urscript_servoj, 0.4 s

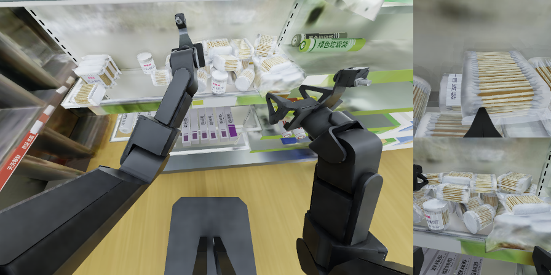R joints 3 12 -4 -138 -22 6 50, 478 -183 123, 95 29 -8, 29 -96 0, 99. L joints 38 0 -27 87 9 33 -51, 735 81 90, 94 -4 -34, 2 -99 16, 0. Torso joints 13. Base. Camera 218 24 343, 50 0 -87, 0 -100 0
servoj([0.0473, 0.2052, -0.0617, -2.4096, -0.3922, 0.1014, 0.8695]) # right
rq_move(2) # right
servoj([0.6674, 0.0024, -0.4661, 1.5236, 0.1654, 0.5696, -0.8919]) # left
rq_move(255) # left
set_torso([0.013])
set_base([0.000, 0.000, 0.0000])

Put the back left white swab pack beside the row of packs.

servoj([0.6692, -0.0353, -0.4426, 1.5391, 0.2130, 0.5154, -0.8845]) # left
set_base([0.000, 0.000, -0.0001])
